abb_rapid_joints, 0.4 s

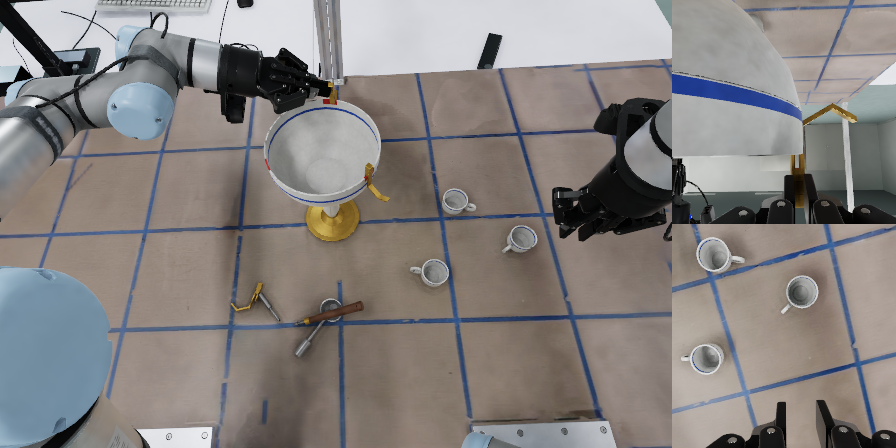R joints 71 -108 110 -92 -90 -4, 384 -368 293, -1 0 -100, -25 -97 0, 24. L joints -88 -118 -82 -78 19 -82, 665 0 321, -2 -95 -32, 100 -2 1, 10. Camera 170 -36 814, 42 4 -91, -3 -100 -5
T_ROB_R: MoveAbsJ [71.0,-108.4,110.0,-92.5,-90.0,-4.3], vmax, fine, tool0;
T_ROB_R: g_MoveTo 24.0;
T_ROB_L: MoveAbsJ [-88.3,-117.6,-82.2,-77.6,18.9,-81.5], vmax, fine, tool0;
T_ROB_L: g_MoveTo 9.7;

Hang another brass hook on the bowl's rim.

T_ROB_R: g_MoveTo 23.9;
T_ROB_L: MoveAbsJ [-88.3,-118.0,-82.4,-77.2,18.9,-81.4], vmax, fine, tool0;
T_ROB_L: g_MoveTo 0.0;
